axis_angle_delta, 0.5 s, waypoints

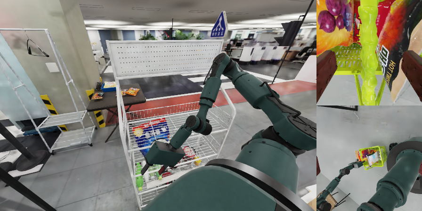R 310 -168 953, 18 57 -80, -25 -76 -60, 86. L 105 506 327, -1 -1 -100, 0 -100 1, 55. Base. Head -39 32. Camera 93 -34 1437, 67 -53 -51, -63 -78 -1

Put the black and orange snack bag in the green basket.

right position: 0.0 0.0 0.0; rotation: -0.25 -0.69 -0.68 0.1; gripper: 8.6
left position: 0.6 -0.1 2.3; rotation: -0.03 -0.99 -0.13 0.3; gripper: 5.6
base: 0.0 0.0 0.0
